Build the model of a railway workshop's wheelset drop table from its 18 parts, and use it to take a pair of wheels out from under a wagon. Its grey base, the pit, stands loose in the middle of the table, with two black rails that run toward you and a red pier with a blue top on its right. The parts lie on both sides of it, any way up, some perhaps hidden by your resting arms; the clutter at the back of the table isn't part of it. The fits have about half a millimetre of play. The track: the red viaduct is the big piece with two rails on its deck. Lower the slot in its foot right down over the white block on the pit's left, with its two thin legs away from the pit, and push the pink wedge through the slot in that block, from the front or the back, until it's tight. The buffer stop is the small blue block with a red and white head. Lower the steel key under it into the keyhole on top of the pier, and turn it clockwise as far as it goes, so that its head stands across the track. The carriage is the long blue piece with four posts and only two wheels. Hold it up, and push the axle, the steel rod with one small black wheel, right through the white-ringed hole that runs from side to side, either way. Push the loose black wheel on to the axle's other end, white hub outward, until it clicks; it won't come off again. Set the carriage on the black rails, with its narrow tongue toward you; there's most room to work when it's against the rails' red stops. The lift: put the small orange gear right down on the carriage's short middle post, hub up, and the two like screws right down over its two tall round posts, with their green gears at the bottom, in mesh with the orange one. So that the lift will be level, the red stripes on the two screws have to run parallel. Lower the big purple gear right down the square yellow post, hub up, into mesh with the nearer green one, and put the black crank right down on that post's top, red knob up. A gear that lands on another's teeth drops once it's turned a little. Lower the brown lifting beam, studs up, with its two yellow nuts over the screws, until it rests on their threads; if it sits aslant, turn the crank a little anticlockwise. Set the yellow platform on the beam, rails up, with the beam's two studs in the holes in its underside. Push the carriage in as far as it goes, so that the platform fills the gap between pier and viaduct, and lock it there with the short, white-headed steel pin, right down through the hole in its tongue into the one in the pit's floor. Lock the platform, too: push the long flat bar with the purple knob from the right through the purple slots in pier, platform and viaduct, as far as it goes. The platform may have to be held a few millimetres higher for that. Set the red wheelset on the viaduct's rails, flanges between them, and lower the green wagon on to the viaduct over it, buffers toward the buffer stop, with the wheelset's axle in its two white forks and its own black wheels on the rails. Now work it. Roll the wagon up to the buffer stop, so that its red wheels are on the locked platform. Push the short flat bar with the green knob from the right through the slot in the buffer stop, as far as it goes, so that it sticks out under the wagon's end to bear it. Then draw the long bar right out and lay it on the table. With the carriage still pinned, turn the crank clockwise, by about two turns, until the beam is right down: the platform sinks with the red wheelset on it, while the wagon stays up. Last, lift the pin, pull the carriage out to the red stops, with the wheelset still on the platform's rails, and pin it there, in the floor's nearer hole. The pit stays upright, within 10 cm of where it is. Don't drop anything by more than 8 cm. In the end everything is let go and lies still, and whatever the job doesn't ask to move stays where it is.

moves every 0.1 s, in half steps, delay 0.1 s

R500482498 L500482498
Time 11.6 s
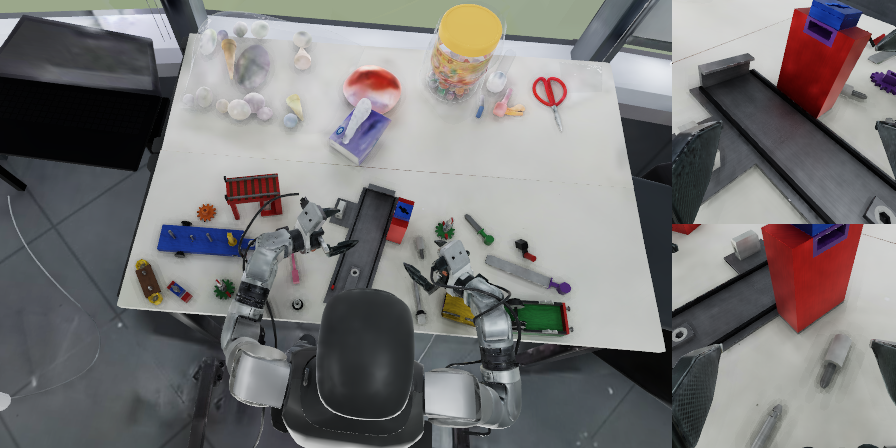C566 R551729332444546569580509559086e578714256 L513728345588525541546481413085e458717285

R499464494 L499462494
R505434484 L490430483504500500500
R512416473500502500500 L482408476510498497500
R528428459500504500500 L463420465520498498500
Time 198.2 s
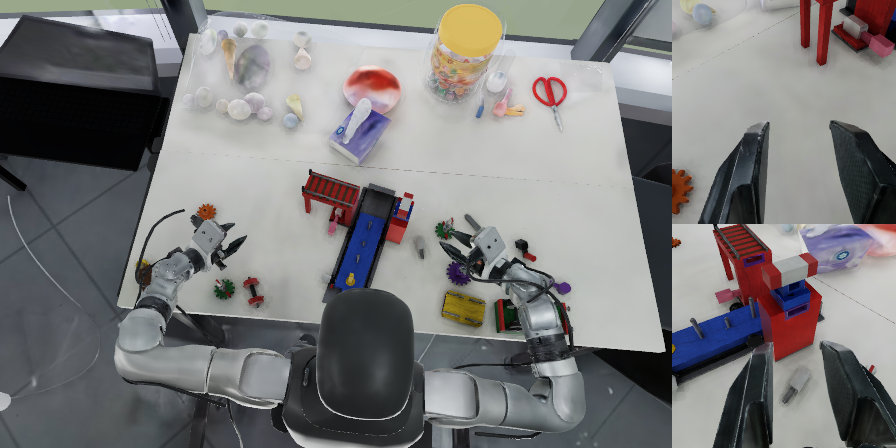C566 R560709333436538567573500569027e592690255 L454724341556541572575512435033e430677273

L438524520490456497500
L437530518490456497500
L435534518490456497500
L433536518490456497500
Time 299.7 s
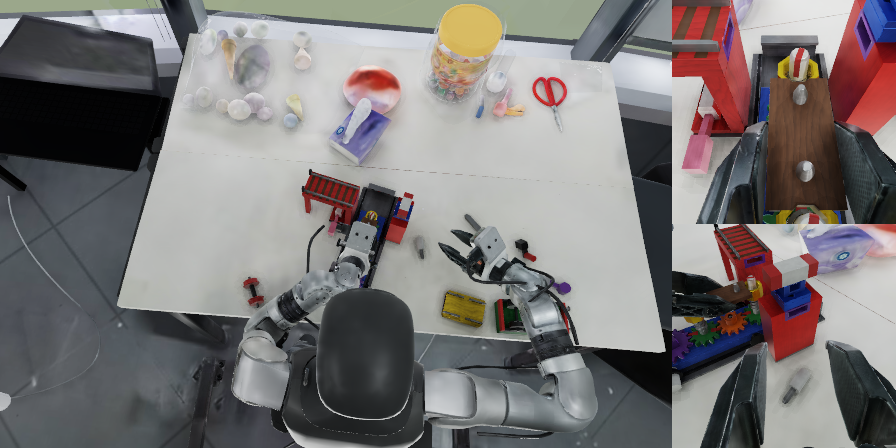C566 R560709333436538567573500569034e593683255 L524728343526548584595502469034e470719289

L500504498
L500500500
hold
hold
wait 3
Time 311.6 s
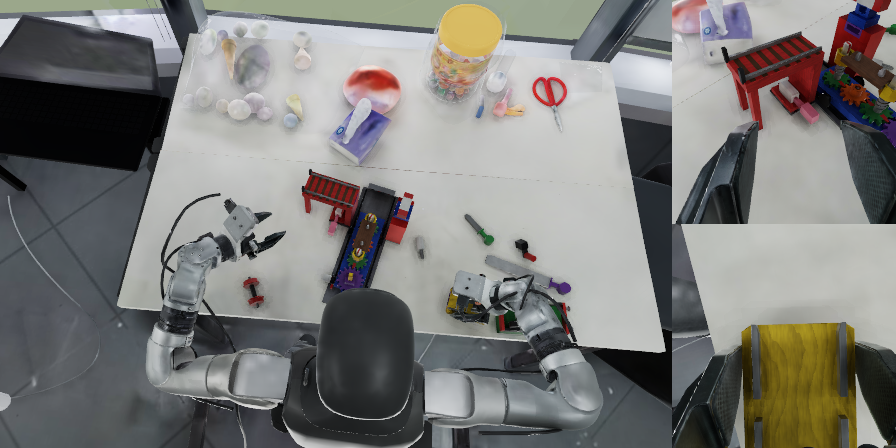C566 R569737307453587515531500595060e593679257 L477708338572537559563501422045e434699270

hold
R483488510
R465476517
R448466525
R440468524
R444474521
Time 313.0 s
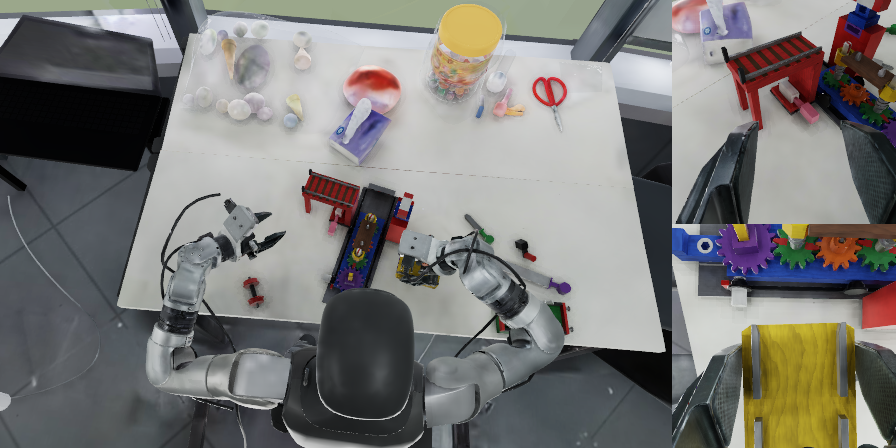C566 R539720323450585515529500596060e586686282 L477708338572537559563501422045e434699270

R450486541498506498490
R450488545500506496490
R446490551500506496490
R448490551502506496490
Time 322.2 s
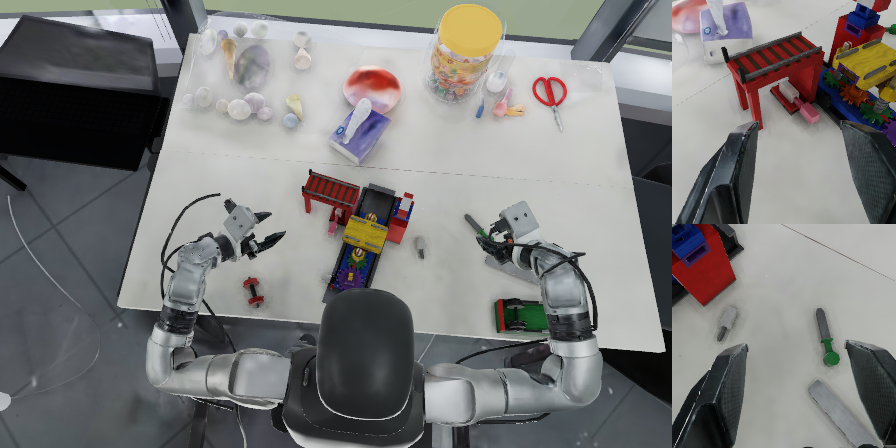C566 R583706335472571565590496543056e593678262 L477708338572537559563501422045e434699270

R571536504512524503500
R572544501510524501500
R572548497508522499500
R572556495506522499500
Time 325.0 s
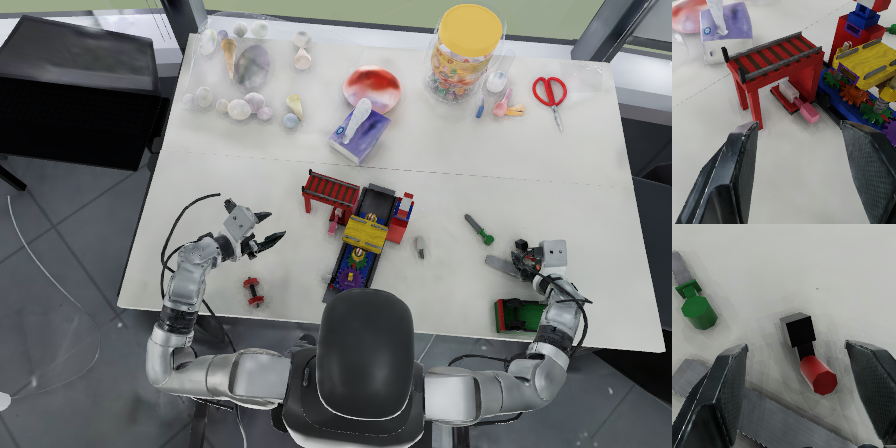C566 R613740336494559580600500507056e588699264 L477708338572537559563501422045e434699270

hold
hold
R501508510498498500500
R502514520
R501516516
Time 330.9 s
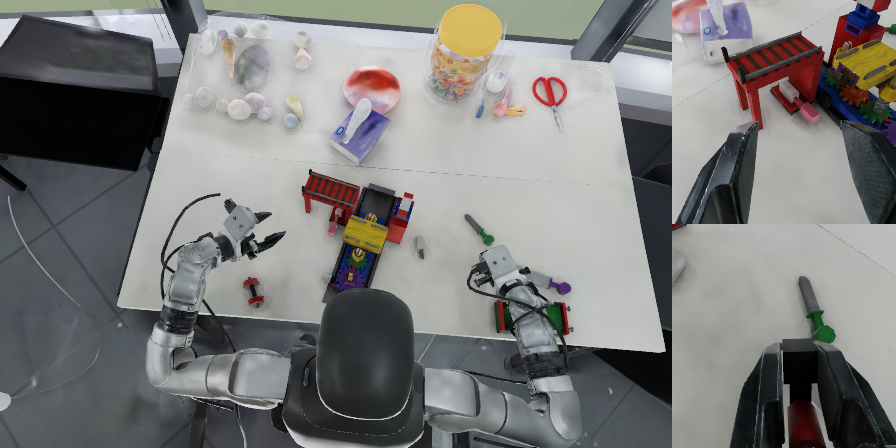C566 R584728330486558580587469539017e591692249 L477708338572537559563501422045e434699270

R423488475492482481490
R425492475490482483490
R423494475486482483490
R429500474485482485490
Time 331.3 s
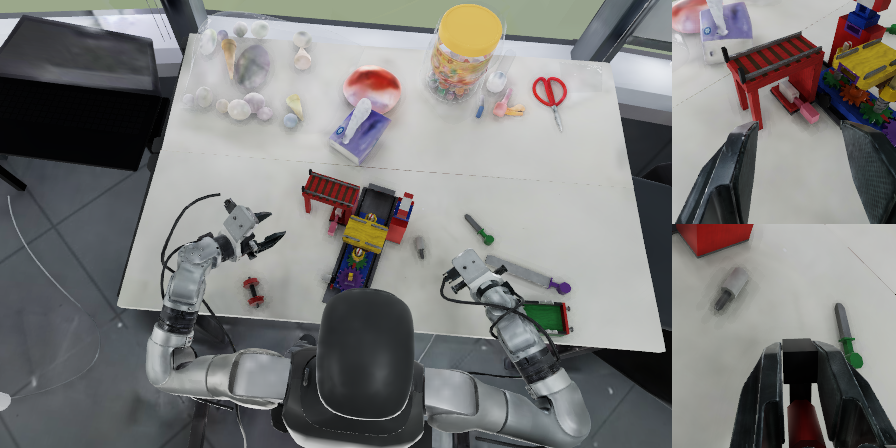C566 R570724327483562576577460550017e592688251 L477708338572537559563501422045e434699270

R427506473481482486490
R427512471475482486490
R437514472475484486490
R438528463469484487490
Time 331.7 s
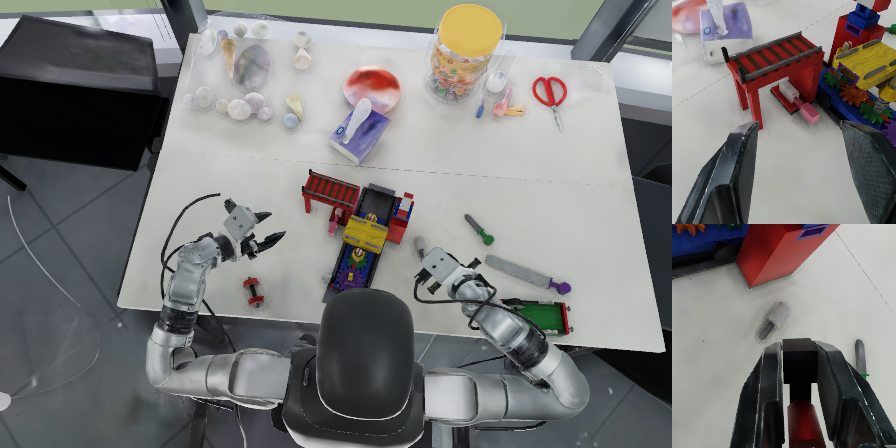C566 R556719326479568571565456562017e592686262 L477708338572537559563501422045e434699270

R434528464467482487490
R443522471471484489490
R447524471465484487490e471468581
R439520475465482487490e465450580
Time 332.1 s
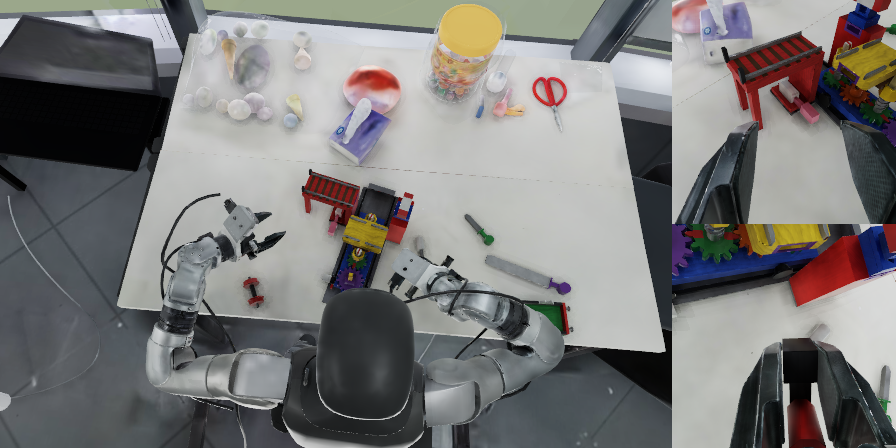C566 R543719323476577559554459574017e587688279 L477708338572537559563501422045e434699270

R446518479469484493490
R443526475465484493490
R436516484467480493490
R447512489474486496490
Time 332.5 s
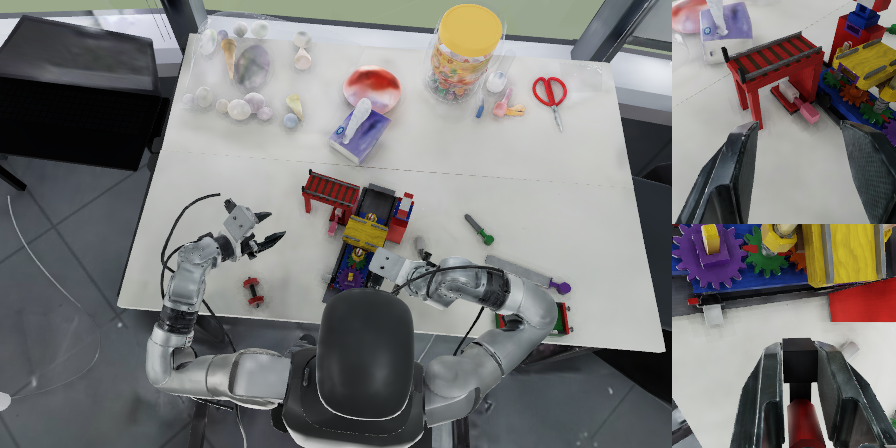C566 R533719321475586545541467585017e581678290 L477708338572537559563501422045e434699270

R448522485467486495490e450466541
R445512491469484495490
R450506499478486496490
R464506505482490496490
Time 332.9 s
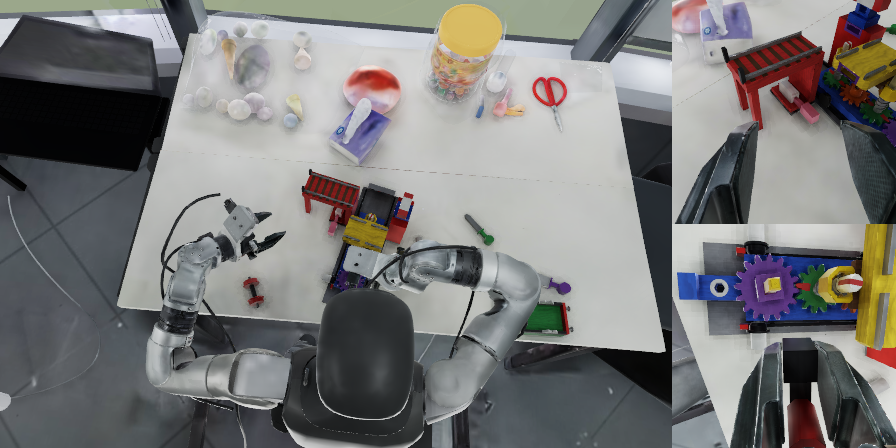C566 R522721318473593525529483594017e572669298 L477708338572537559563501422045e434699270

R465502507484488497490
R461498510486486499490e457484518
R471496513490490499490e467480511
R477504512494494501490
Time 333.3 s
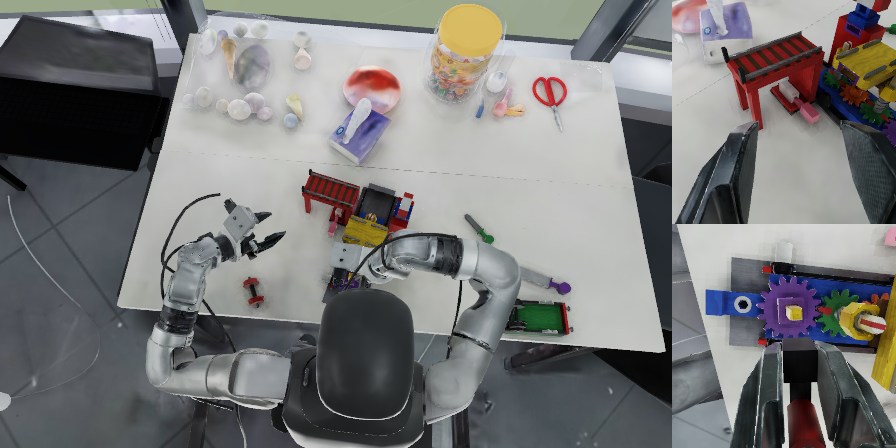C566 R516721318473595513521493598017e565669302 L477708338572537559563501422045e434699270

R483514508494496501490
R485514509496498500490
R487516507496496500490
R487514507
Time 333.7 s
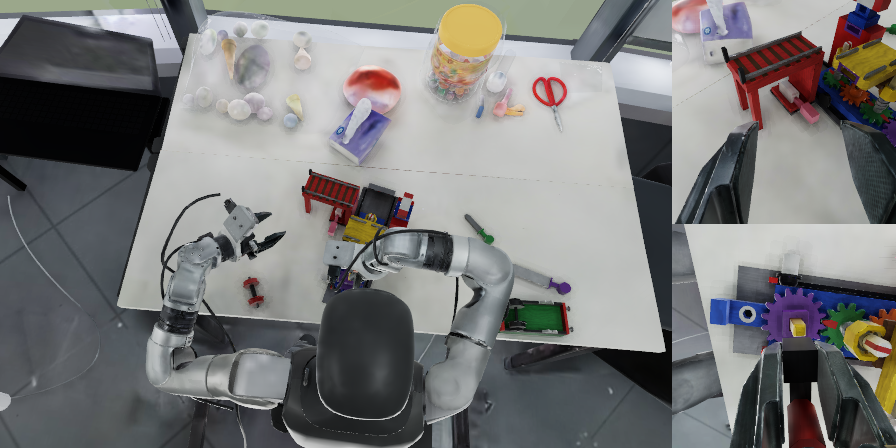C566 R514723318473596508518497598017e563668303 L477708338572537559563501422045e434699270

R487514507498496500490
R486510505
R491506509
R495502507
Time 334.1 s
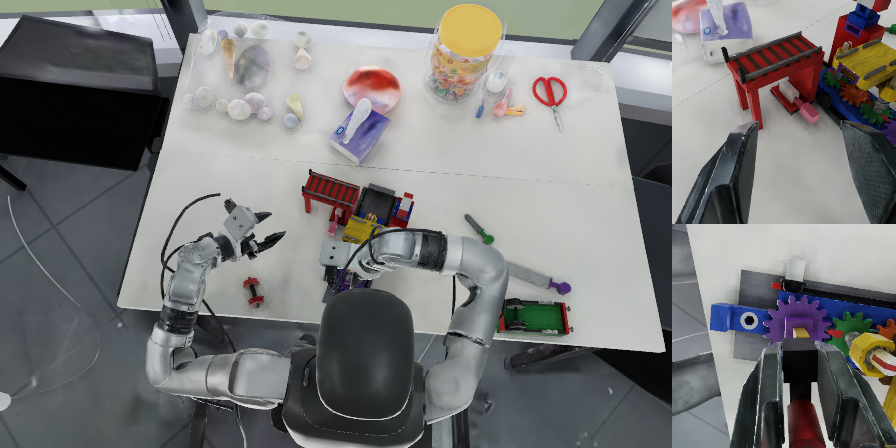C566 R512725318473596505516499599017e561669304 L477708338572537559563501422045e434699270

R495502507
R494502505
R494502505
R496500504
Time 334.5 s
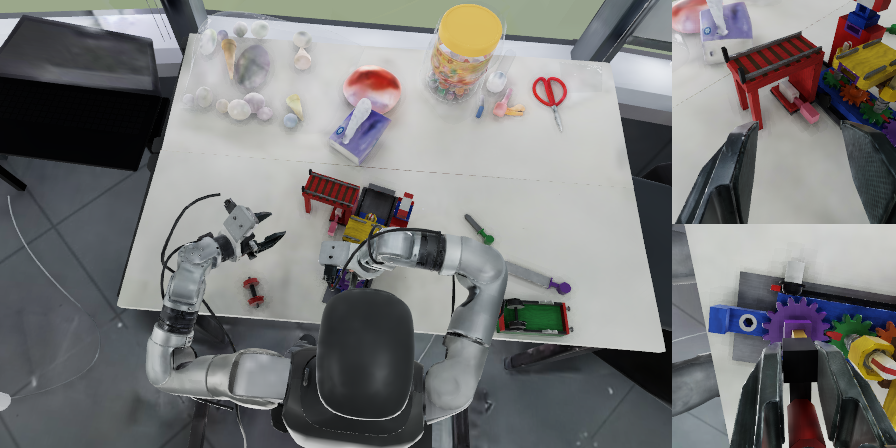C566 R512725318473596505516499599017e561669304 L477708338572537559563501422045e434699270

hold
hold
hold
hold
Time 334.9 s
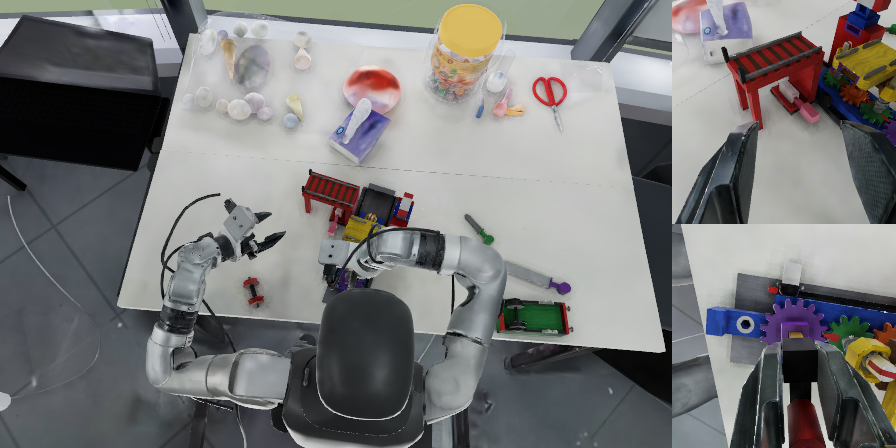C566 R512725319473596506516499599017e560670304 L477708338572537559563501422045e434699270

R502504502500508500490
R504508502502516500490
R502506498500514500490
R500502496498508500490
R500498496
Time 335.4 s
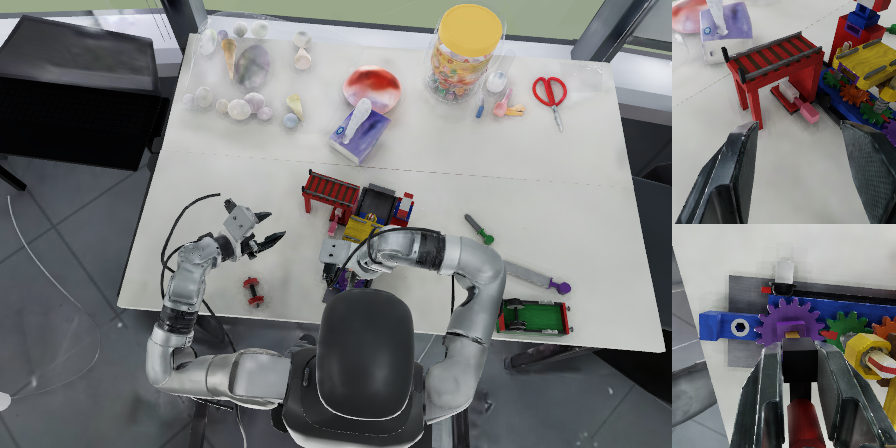C566 R512726320473596509522497597017e561671304 L477708338572537559563501422045e434699270

hold
R500500496
hold
hold
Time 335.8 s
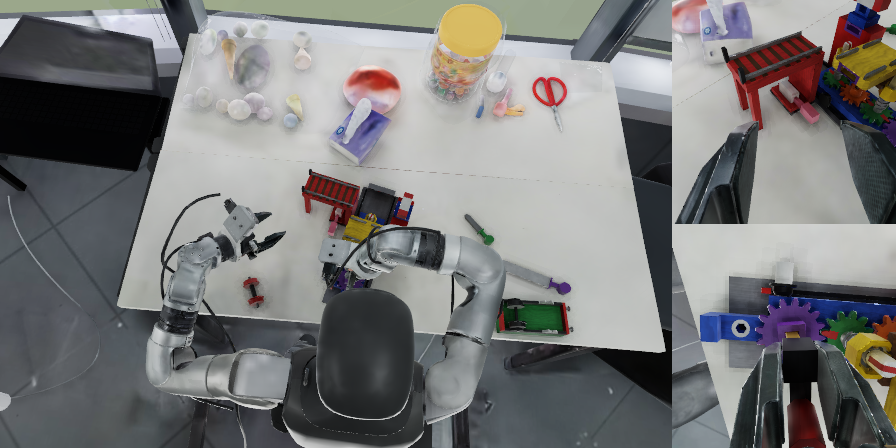C566 R512726319473596509523498597017e561671304 L477708338572537559563501422045e434699270

R502504498
R502508496498498498490
R502510496
R504512500
R504514500
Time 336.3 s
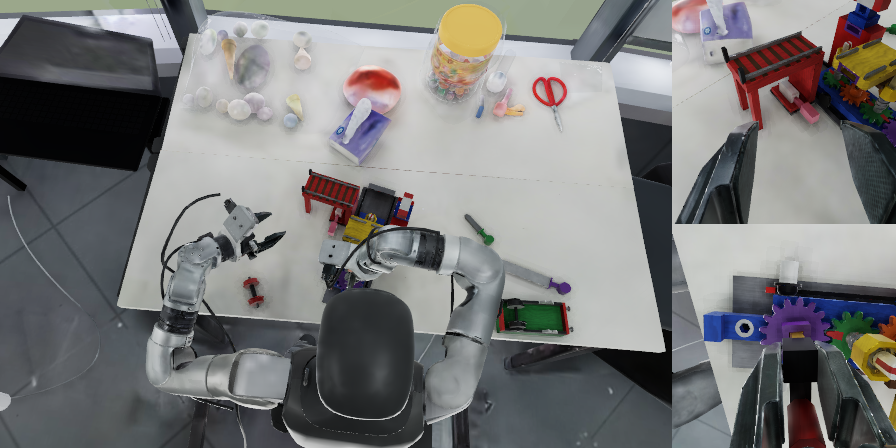C566 R512727319474596507523499597017e560671305 L477708338572537559563501422045e434699270

R502512500
R502516500
R502518500
R502516500
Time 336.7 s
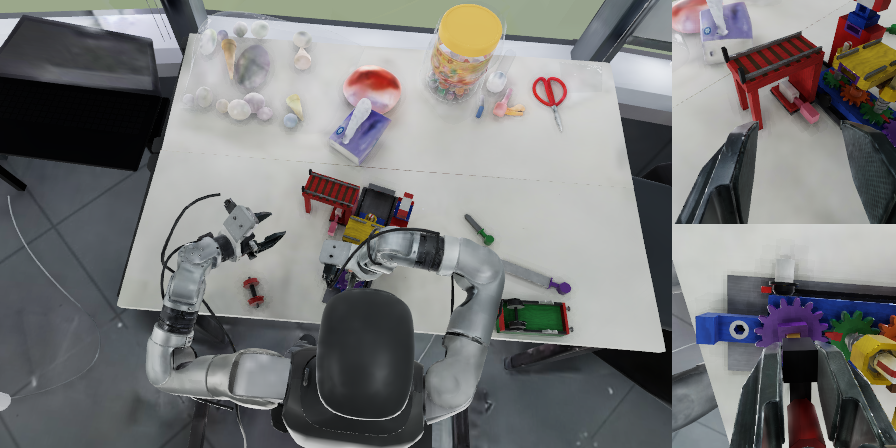C566 R512729319473596508524499597017e561672305 L477708338572537559563501422045e434699270

R502514500
R502514500
R502514500
R502512500
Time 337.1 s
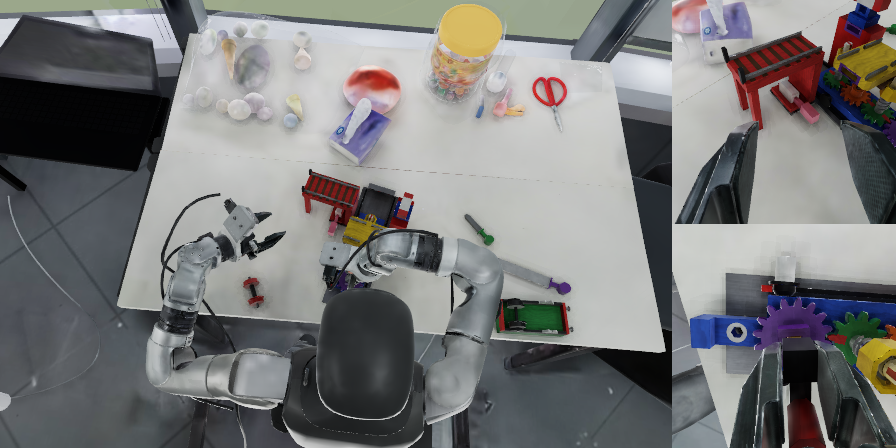C566 R513731319474596508524499597017e561674305 L477708338572537559563501422045e434699270

R502510500
R502506500
R502504500
hold
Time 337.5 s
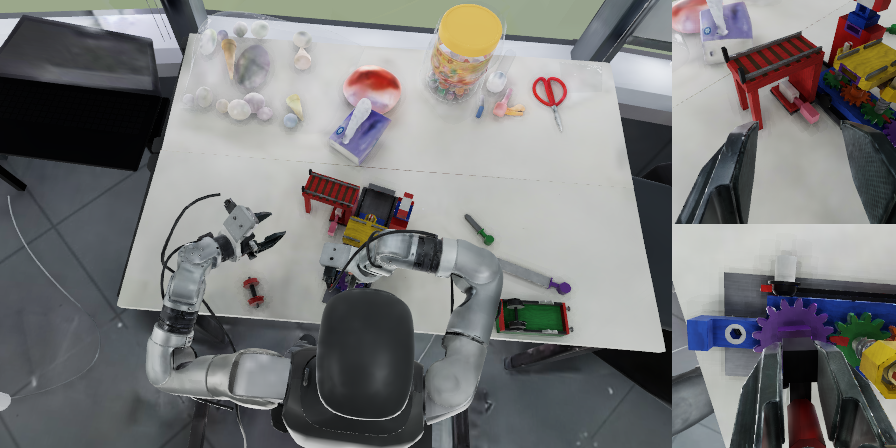C566 R513732319474596508524499597017e561675305 L477708338572537559563501422045e434699270

hold
hold
hold
hold
hold
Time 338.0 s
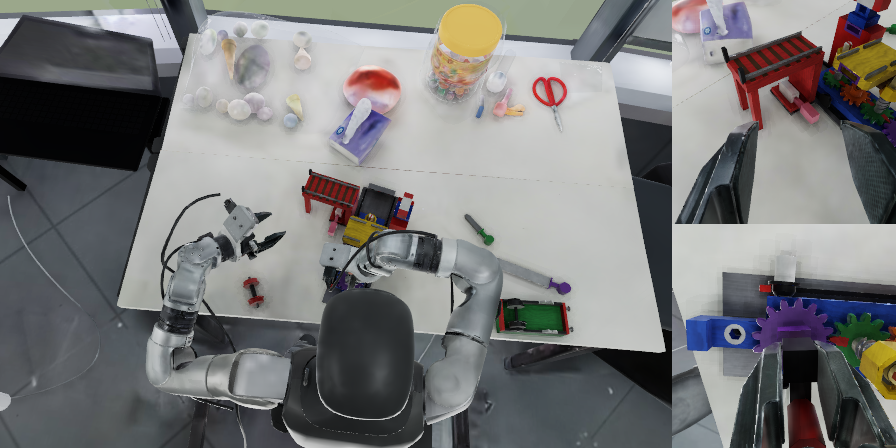C566 R513732319474596508524498597017e561675305 L477708338572537559563501422045e434699270

R500502500498500500514
R500502500500500500513
R500500500500500500509
hold
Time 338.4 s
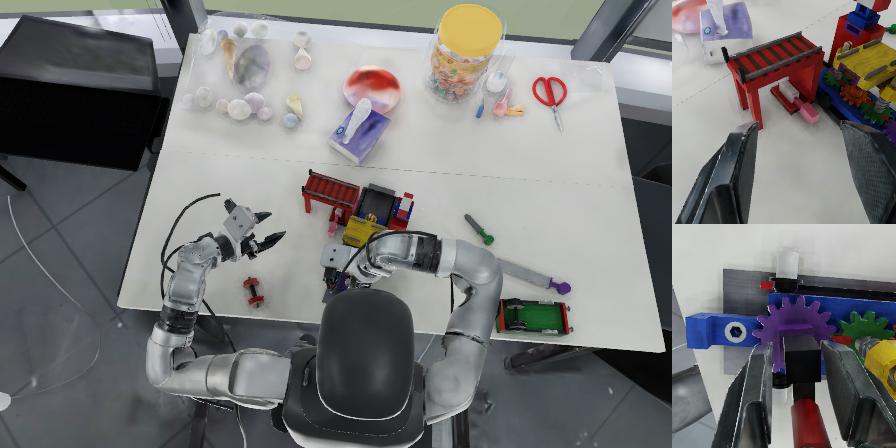C566 R513733319474596507523499597028e561675305 L477708338572537559563501422045e434699270

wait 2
R500494500
R500488500
R502478500
R504470500
R508456497
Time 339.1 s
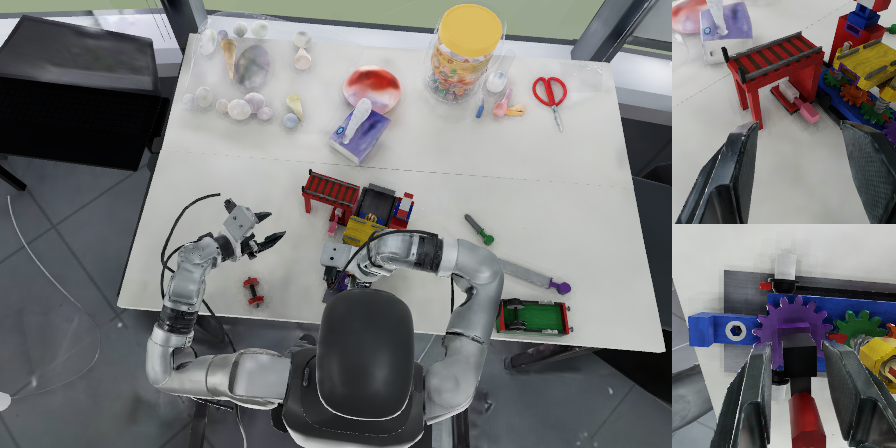C566 R513731319474596508523498597028e561673304 L477708338572537559563501422045e434699270

R510446495
R507460493
R503482494
R502496496
